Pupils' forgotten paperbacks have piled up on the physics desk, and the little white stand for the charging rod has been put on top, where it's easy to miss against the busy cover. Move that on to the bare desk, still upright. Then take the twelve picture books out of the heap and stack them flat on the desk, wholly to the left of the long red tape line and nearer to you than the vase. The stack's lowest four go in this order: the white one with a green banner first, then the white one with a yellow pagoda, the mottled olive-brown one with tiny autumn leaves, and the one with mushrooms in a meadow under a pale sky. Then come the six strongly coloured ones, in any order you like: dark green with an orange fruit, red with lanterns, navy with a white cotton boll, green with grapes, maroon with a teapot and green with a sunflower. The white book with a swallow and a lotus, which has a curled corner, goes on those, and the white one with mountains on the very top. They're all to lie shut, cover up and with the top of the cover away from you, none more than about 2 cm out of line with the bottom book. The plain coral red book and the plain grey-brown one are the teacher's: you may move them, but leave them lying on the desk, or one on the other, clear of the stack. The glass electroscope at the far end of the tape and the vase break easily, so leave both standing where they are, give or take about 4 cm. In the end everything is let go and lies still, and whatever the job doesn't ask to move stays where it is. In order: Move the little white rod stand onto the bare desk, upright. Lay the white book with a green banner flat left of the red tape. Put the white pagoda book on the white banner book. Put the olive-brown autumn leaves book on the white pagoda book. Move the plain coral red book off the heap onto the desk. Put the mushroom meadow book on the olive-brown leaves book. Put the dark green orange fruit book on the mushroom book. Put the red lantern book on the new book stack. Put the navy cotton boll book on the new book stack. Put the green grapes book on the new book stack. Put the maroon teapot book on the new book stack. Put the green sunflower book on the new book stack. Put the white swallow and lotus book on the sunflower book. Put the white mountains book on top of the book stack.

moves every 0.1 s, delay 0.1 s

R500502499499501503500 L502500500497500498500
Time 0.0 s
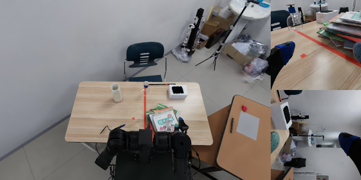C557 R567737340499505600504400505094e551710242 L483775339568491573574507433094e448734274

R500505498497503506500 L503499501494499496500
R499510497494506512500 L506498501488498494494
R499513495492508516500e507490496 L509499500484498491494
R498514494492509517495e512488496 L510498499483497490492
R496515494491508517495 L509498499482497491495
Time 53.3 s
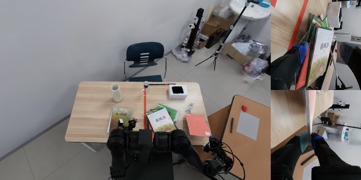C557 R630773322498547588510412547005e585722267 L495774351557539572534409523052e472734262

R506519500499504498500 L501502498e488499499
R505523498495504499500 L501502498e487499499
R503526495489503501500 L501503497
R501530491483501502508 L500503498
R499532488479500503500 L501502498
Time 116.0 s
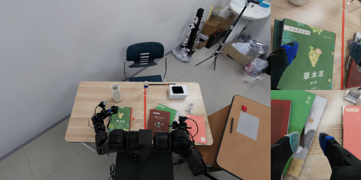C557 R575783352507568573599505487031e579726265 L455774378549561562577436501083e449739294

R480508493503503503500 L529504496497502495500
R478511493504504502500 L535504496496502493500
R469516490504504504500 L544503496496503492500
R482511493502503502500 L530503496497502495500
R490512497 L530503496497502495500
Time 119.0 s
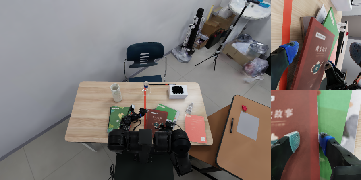C557 R555794353510562578597511479031e563735266 L515786374576545548546412509083e468745297

R498499497
R498499497
R499500497
R499501497
R499501498
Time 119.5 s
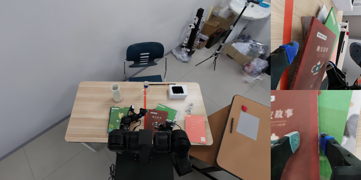C557 R555793352510562578597511479031e563735266 L515786374576545547546412509083e468745298

R499501498
R499501498
R499501498
R499501498
R499501498
R499501498
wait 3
L501504498
L503507496
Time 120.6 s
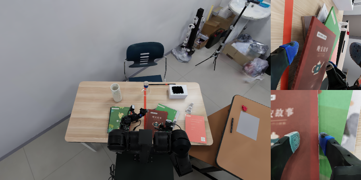C557 R555793352509562578597511480031e563735266 L515786374576545547547412508083e468745298

L507514491
L510517488499499499500
R500502500 L516514490
R500503500 L519510494
R499503500 L522504499
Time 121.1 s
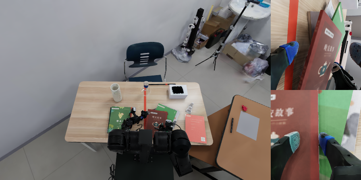C557 R555793352509562578597511480031e563735266 L519792371575545548547412509083e470745298

R500502501 L523502502e505500508
L519498504e501499509
L514498503
R505495501 L505498502500500499484
R510489501 L502497500500500497484
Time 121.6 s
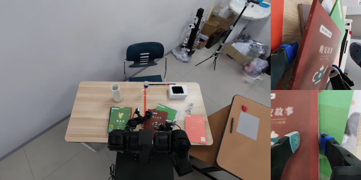C557 R555794352508562578598511481031e565734265 L526793371575545548547412509077e472745300

R527478500 L501495500500500496473
R541471500 L500494500500499496481
R553476503498501497500 L500492499501500495472
R555483506496501497500 L499491500501500494481
R558490508494502495500 L498494499500500495472
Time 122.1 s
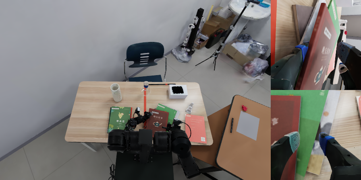C557 R573785352509565575598509480031e574728264 L527790372578539548541409508035e472745300

R559494509492503494500 L498494499501499495481
R548497509493502495500 L498490499501499496480
R539496509496502496500 L498487499500500496489
R520498505498502499500e502502506 L498473500500500497488
R509498503e498503502 L497463500500499498490
